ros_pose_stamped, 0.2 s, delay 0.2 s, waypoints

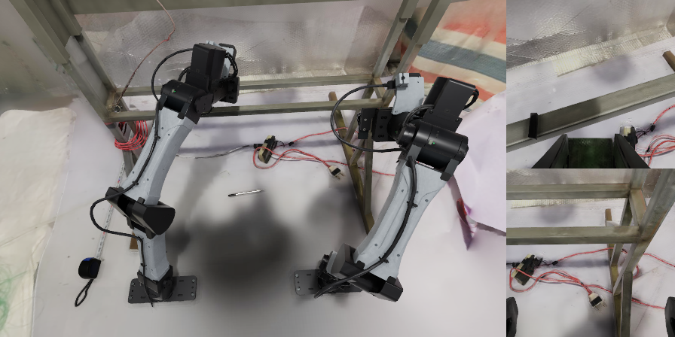R 285 -339 440, 82 0 -57, 0 -100 0, 98. L 462 19 404, 81 -24 -53, -29 -96 0, 30. Camera -138 -32 927, 52 -1 -85, -4 -100 -2
right_pose: {position: {x: 0.2853, y: -0.3388, z: 0.4397}, orientation: {x: 0.887, y: 0.000, z: 0.462, w: 0.001}}
right_gripper: {position: 0.0980}
left_pose: {position: {x: 0.4624, y: 0.0192, z: 0.4035}, orientation: {x: 0.866, y: -0.129, z: 0.478, w: 0.069}}
left_gripper: {position: 0.0298}

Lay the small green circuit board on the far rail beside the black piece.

right_pose: {position: {x: 0.2854, y: -0.3381, z: 0.4398}, orientation: {x: 0.889, y: 0.001, z: 0.459, w: 0.003}}
right_gripper: {position: 0.0982}
left_pose: {position: {x: 0.4824, y: 0.0134, z: 0.4039}, orientation: {x: 0.857, y: -0.147, z: 0.487, w: 0.080}}
left_gripper: {position: 0.0000}
